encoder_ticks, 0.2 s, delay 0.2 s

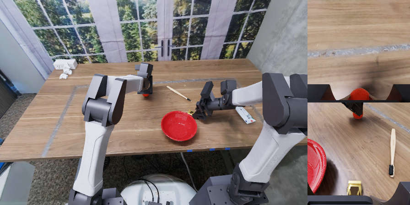R joints -10 102 50 -6 -48 -51, 373 -213 20, 48 67 -57, 82 -57 2, 50. L joints -24 134 100 -10 -13 -12, 548 37 23, 74 -9 -67, -11 -99 0, 31. Camera -98 55 622, 68 -7 -73, -10 -99 0
1931,3212,2614,1978,1503,1462,50,1778,3571,3190,1938,1904,1912,31

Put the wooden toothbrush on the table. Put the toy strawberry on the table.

1935,3219,2611,1981,1513,1468,50,1778,3571,3190,1938,1904,1912,29
